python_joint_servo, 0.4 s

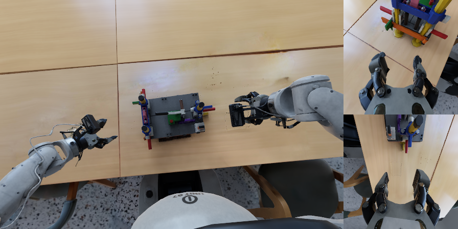R joints 61 -24 -55 -119 -13 -45 44, 362 -233 274, 13 34 -93, 99 5 16, 69. L joints 8 -4 25 -104 38 -27 12, 356 289 142, 42 -70 -58, -85 -53 2, 69. Camera 238 32 909, 20 -2 -98, -9 -100 0
right.servo_j([1.069, -0.426, -0.957, -2.076, -0.226, -0.786, 0.772])
right.gripper.move(0.069)
left.servo_j([0.148, -0.064, 0.431, -1.821, 0.656, -0.479, 0.203])
left.gripper.move(0.069)

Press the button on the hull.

right.servo_j([1.076, -0.412, -0.961, -2.066, -0.233, -0.802, 0.776])
right.gripper.move(0.070)
left.gripper.move(0.070)
